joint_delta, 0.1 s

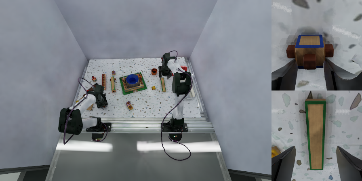R joints 5 122 105 -58 1 3, 438 -262 72, 26 1 -97, 3 -100 0, 57. L joints -9 67 32 -43 -9 -30, 180 285 23, 26 12 -96, 39 -92 -1, 35. Camera -208 -47 932, 51 5 -86, 1 -100 -5

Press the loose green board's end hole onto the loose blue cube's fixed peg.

R500500500500500500499 L498502508489503506465
